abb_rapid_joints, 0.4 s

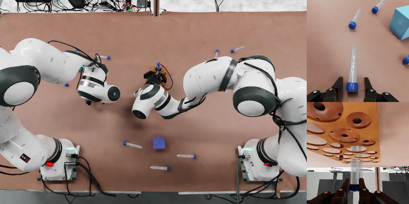R joints 50 46 22 -98 -92 100 -42, 451 -1 108, 88 -25 -40, 26 97 -3, 20. L joints -36 18 -4 -150 67 133 -165, 338 413 17, 31 59 -74, 88 -47 -1, 42. Camera -91 18 1045, 35 1 -94, 0 -100 -1
T_ROB_R: MoveAbsJ [49.7,46.1,22.1,-98.4,-91.7,100.4,-42.3], vmax, fine, tool0;
T_ROB_R: g_MoveTo 20.2;
T_ROB_L: MoveAbsJ [-36.1,18.0,-3.9,-150.0,67.2,133.1,-164.8], vmax, fine, tool0;
T_ROB_L: g_MoveTo 41.8;

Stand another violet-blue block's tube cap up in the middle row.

T_ROB_R: MoveAbsJ [49.9,47.1,21.7,-97.8,-92.6,100.8,-41.4], vmax, fine, tool0;
T_ROB_R: g_MoveTo 33.2;
T_ROB_L: MoveAbsJ [-39.0,17.4,-1.2,-150.5,65.9,133.7,-164.6], vmax, fine, tool0;
T_ROB_L: g_MoveTo 2.0;
